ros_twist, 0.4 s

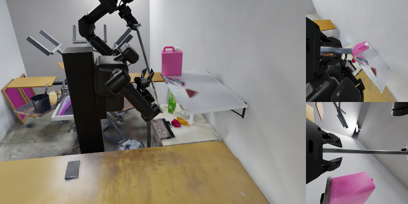R 273 274 453, 43 71 56, 81 -57 11, 44. L 169 196 794, 56 -1 -83, -53 -77 -35, 20. Camera -45 -1467 1060, 18 87 -46, 98 -20 0

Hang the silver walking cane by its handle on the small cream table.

right_twist: {linear: {x: -0.012, y: -0.021, z: -0.014}, angular: {x: 0.01, y: 0.00, z: 0.00}}
right_gripper: {position: 0.080}
left_twist: {linear: {x: 0.001, y: 0.001, z: 0.001}, angular: {x: 0.01, y: 0.00, z: 0.00}}
left_gripper: {position: 0.000}
